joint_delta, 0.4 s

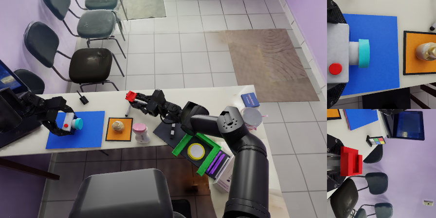R joints 106 -156 -56 -66 -82 -34 9, 570 68 67, 47 85 -25, 87 -49 0, 24. L joints -92 69 -110 -88 25 6 -63, 444 348 58, -3 -34 -94, -100 5 1, 90. Camera 81 -72 919, 45 -2 -89, -4 -100 0

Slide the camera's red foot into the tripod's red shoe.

R500500500500500500500476 L490508504491499506493459
